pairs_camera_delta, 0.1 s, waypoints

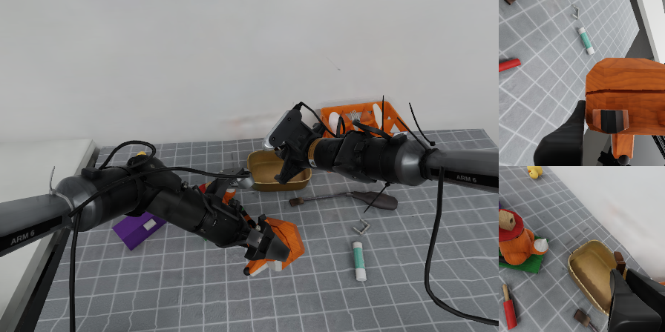R 70 -30 617, -41 -6 91, 60 -77 23, 7. L 26 131 458, 77 50 40, 49 -4 -87, 82. Camera 616, -3 -66 -75

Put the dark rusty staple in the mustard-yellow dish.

R: position x=-6 y=-2 z=+26 rotation rx=-2.6 ry=+1.5 rz=+2.3 grip=-7 | L: position x=+0 y=+8 z=+16 rotation rx=+12.5 ry=+3.5 rz=+9.6 grip=-41
